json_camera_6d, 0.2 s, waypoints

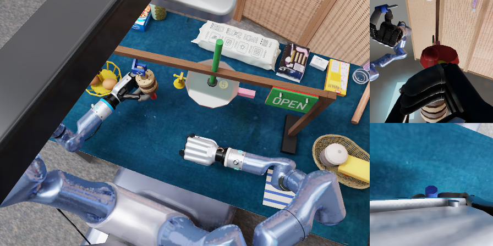R 33 98 1021, -14 18 97, -99 -12 -12, 16, tips -23 87 131, -28 122 131, -29 83 76, -47 87 73, -63 88 64. L -115 -110 1007, 92 15 -36, 27 -91 32, 19, tips 32 89 131, 37 127 130, 36 85 76, 53 87 71, 70 91 66. Camera 1083, 0 -35 -94
{"right": {"position": [0.033, 0.098, 1.021], "rotation": [-0.099, 0.977, -0.191, -0.986, -0.123, -0.116], "gripper": 0.016, "thumb": [-0.023, 0.087, 0.131], "index": [-0.028, 0.122, 0.131], "middle": [-0.029, 0.083, 0.076], "ring": [-0.047, 0.087, 0.073], "little": [-0.063, 0.088, 0.064]}, "left": {"position": [-0.115, -0.110, 1.007], "rotation": [0.281, 0.391, 0.876, 0.268, -0.909, 0.320], "gripper": 0.019, "thumb": [0.032, 0.089, 0.131], "index": [0.037, 0.127, 0.130], "middle": [0.036, 0.085, 0.076], "ring": [0.053, 0.087, 0.071], "little": [0.070, 0.091, 0.066]}}

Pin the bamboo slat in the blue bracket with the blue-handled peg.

{"right": {"position": [0.013, 0.080, 1.005], "rotation": [-0.141, 0.976, -0.168, -0.966, -0.172, -0.193], "gripper": 0.000, "thumb": [-0.023, 0.087, 0.131], "index": [-0.028, 0.122, 0.131], "middle": [-0.029, 0.083, 0.076], "ring": [-0.047, 0.087, 0.073], "little": [-0.063, 0.088, 0.064]}, "left": {"position": [-0.115, -0.110, 1.007], "rotation": [0.280, 0.390, 0.877, 0.267, -0.909, 0.319], "gripper": 0.000, "thumb": [0.032, 0.088, 0.132], "index": [0.037, 0.127, 0.130], "middle": [0.036, 0.085, 0.076], "ring": [0.053, 0.087, 0.071], "little": [0.070, 0.091, 0.066]}}
